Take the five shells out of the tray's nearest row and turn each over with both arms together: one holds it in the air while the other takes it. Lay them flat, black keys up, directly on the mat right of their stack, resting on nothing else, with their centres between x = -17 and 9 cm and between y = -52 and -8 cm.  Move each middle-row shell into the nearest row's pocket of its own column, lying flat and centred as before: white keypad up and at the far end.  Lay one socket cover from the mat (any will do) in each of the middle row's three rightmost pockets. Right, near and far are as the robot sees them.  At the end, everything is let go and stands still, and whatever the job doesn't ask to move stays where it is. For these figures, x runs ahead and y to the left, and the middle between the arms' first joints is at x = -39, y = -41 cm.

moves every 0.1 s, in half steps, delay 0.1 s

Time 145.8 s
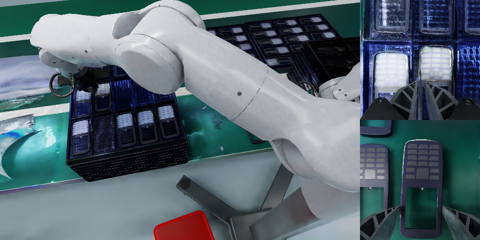C557 R603687365496597526599500517051e666582375 L429650374495597525598500520008e494560320

R501512496 L500514500
R505510497 L500510502
R502506499498500500516 L500504502501500502492
R502504499498500500516 L500500502501500502492
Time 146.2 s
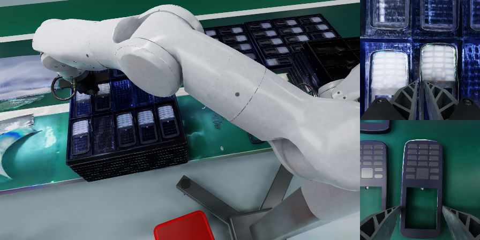C557 R603689365495597526599501517054e666583375 L429652374495597525598500520001e494561321

R502502499500500500511
hold
R502494499 L502496500
R500484498 L502492500
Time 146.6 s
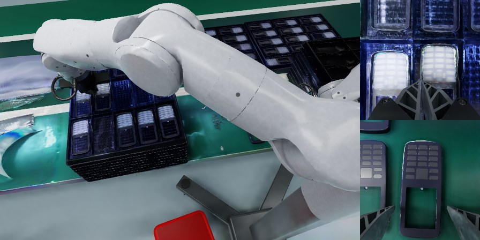C557 R603689364495597525599501517065e666582375 L429652374495597525598500520001e494561320

R500466502 L500482500
R497452503 L500474500
R497454505 L501474502
R497462503 L501478502
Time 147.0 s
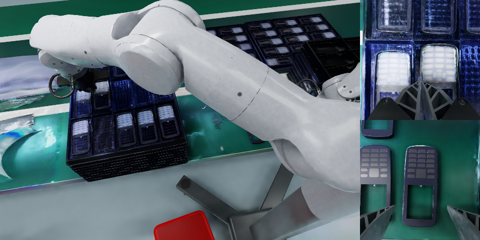C557 R603683364495597525599501517065e668579375 L429649374495597526598500520001e494559320

R500480502 L501488502
R499492504 L500496502
R500498502
hold
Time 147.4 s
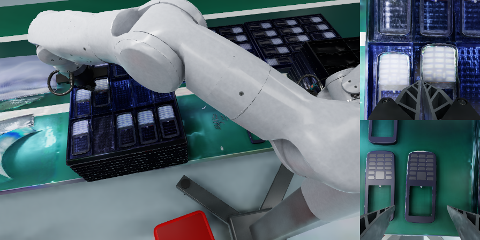C557 R603679364495597525599501517065e669577374 L429647374495596526598500520001e494558319

hold
L503498488
L506498477
L511498455
L513498437
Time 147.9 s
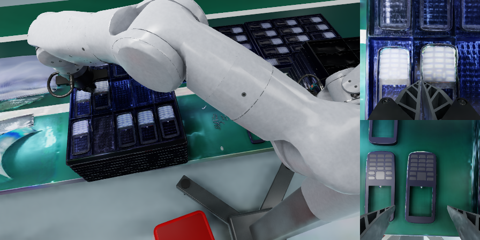C557 R603679364495597526599501517065e669577374 L430647369494597525598501519001e494553316

L515498430
L516496432
L515498436
L515498438500498498499
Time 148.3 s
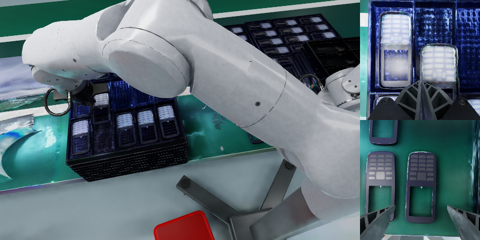C557 R603679364495597526599501517065e669577374 L432647357494597525598501519001e495546307

L514498444
L510498449
L509502455
L508504459
